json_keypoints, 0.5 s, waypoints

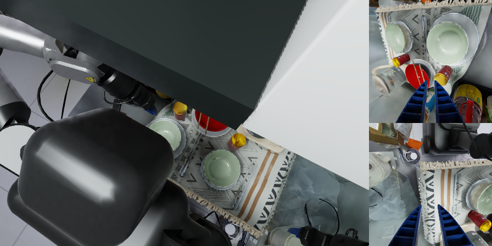R 155 -510 177, -5 25 -97, 2 97 25, 29. L 265 91 246, 5 -48 -88, -6 87 -48, 12. Camera 89 -132 963, 26 15 -96, 50 -87 0
{"right": {"points": [161.2, -539.9, 292.8, 154.8, -533.5, 170.7, 155.6, -485.7, 183.1]}, "left": {"points": [258.3, 148.5, 350.9, 263.6, 105.1, 238.0, 265.7, 76.9, 253.6]}}

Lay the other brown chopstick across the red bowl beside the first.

{"right": {"points": [161.3, -539.8, 292.9, 154.8, -533.8, 170.7, 155.6, -485.4, 183.2]}, "left": {"points": [253.4, 209.0, 383.6, 247.1, 163.2, 271.7, 247.5, 135.6, 287.5]}}
